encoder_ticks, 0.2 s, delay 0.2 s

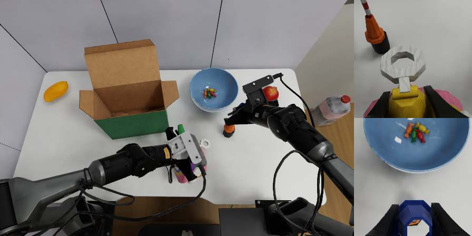R joints 23 72 -51 -4 37 4, 309 -184 229, 54 21 -81, 36 -93 0, 27. L joints -60 82 -47 -22 13 25, 183 -39 210, 29 -68 -67, -91 -41 2, 28. Camera 1 -3 862, 41 3 -91, 0 -100 -4
2309,2870,1465,2008,2470,2089,27,1364,2977,1515,1802,2195,2334,28

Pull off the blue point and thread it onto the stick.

2307,2868,1473,2005,2459,2093,0,1325,2943,1607,1922,2026,2412,0
